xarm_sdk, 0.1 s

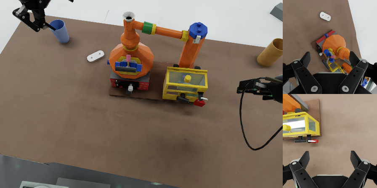R 466 -293 252, 33 18 -93, 1 -98 -19, 87. L 512 291 421, 38 -13 -91, 83 -39 40, 87. Camera 140 4 763, 45 8 -89, 19 -98 1
right.set_servo_cartesian([466.0, -293.1, 252.2, -168.6, -19.3, -3.3])
right.set_gripper_position(846)
left.set_servo_cartesian([512.3, 291.4, 420.7, 156.2, -2.7, 65.7])
left.set_gripper_position(848)

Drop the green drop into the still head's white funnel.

right.set_servo_cartesian([466.2, -292.9, 252.2, -168.5, -19.4, -3.3])
right.set_gripper_position(850)
left.set_servo_cartesian([503.7, 290.7, 423.0, 155.1, -1.5, 63.8])
left.set_gripper_position(850)
